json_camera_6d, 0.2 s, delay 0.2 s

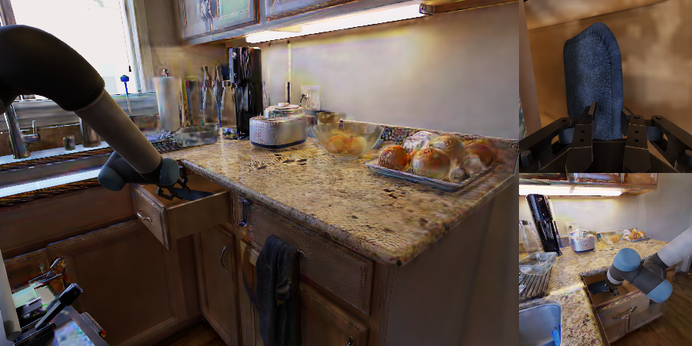R -274 72 1104, 49 63 60, -62 74 -28, 21. Camera 316, -4 -95 -31
{"arm": {"position": [-0.274, 0.072, 1.104], "rotation": [0.615, 0.231, -0.754, -0.615, 0.739, -0.275], "gripper": 0.021}}

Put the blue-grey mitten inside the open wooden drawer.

{"arm": {"position": [-0.279, 0.118, 1.110], "rotation": [0.615, 0.222, -0.757, -0.697, 0.602, -0.389], "gripper": 0.044}}
